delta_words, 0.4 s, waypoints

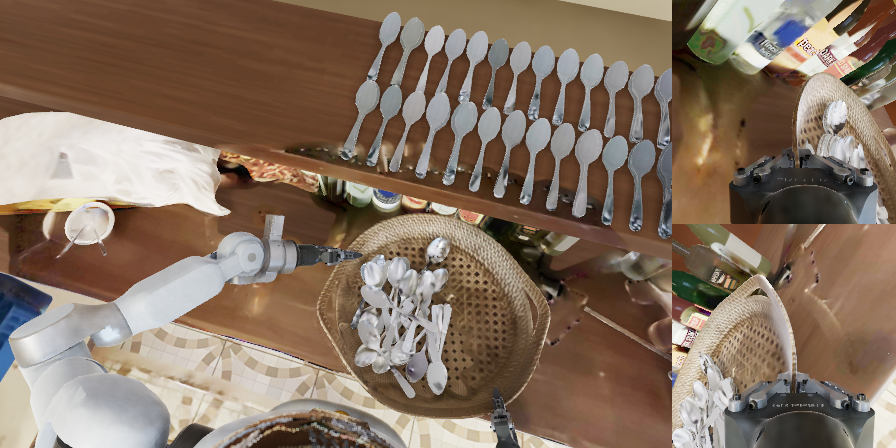R 339 979 80, 15 55 82, 38 73 -57, 6. L 54 981 395, 85 48 21, 52 -74 -43, 5. Camera 1050, 0 90 44, 100 0 0

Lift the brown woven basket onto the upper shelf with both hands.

R left 80 up 22 away 54 ccw 15 close 6 L left 148 up 24 near 28 ccw 15 tipright 1 close 5
